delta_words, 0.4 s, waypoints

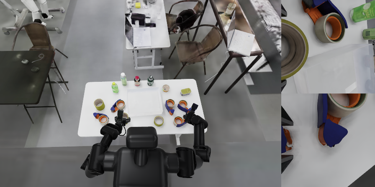R 418 1441 535, 17 94 30, 87 0 -50, 53. L -183 1409 540, 9 70 70, 99 0 -13, 100. Camera 1474, -2 87 49, 100 2 0

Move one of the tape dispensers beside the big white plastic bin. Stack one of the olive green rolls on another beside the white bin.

R up 1 tipaway 0 close 53 L right 2 tipaway 0 close 52
